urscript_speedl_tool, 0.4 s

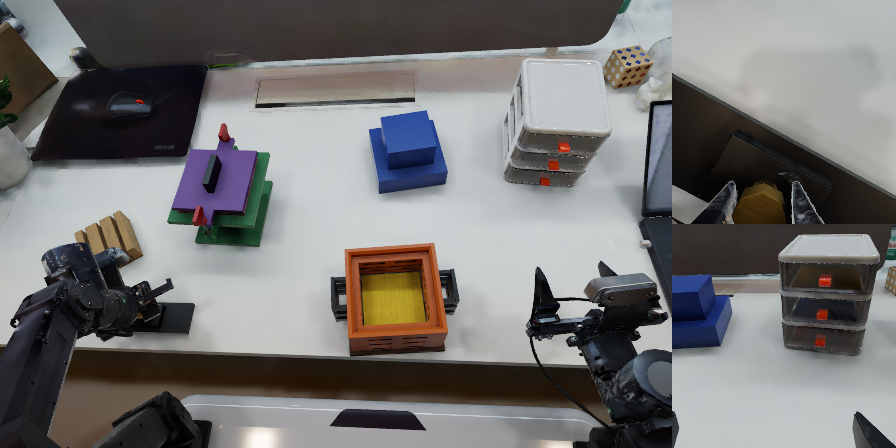R 274 606 236, -8 13 99, 100 5 8, 88. L -421 703 233, -14 95 29, 89 0 45, 23. Camera 742, -9 87 48, 99 11 0

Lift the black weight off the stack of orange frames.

speedl(in_tool([0.000, 0.000, 0.000, 0.00, 0.00, 0.00]), a=5) # right
rq_move(158) # right
speedl(in_tool([0.001, -0.001, 0.001, 0.00, 0.00, 0.00]), a=5) # left
rq_move(114) # left
